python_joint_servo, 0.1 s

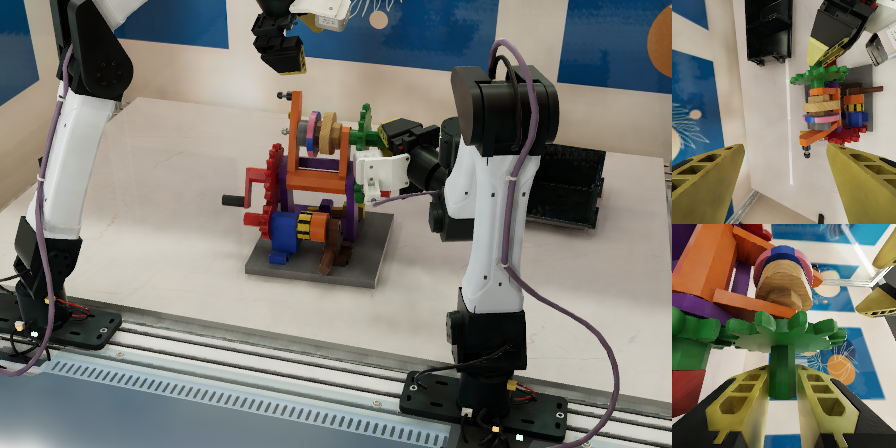R joints 19 94 23 74 -30 -91, 343 -95 184, 65 76 5, -7 -1 100, 22. L joints -39 114 139 -84 -1 57, 344 24 315, 41 -31 -86, -90 3 -44, 79. Camera -816 -344 756, 82 23 -52, 27 -96 0
right.servo_j([0.328, 1.637, 0.406, 1.292, -0.519, -1.587])
right.gripper.move(0.022)
left.servo_j([-0.689, 1.985, 2.420, -1.467, -0.018, 1.003])
left.gripper.move(0.079)

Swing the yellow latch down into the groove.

right.servo_j([0.330, 1.633, 0.406, 1.290, -0.526, -1.587])
right.gripper.move(0.000)
left.servo_j([-0.541, 1.992, 2.313, -1.444, 0.293, 1.243])
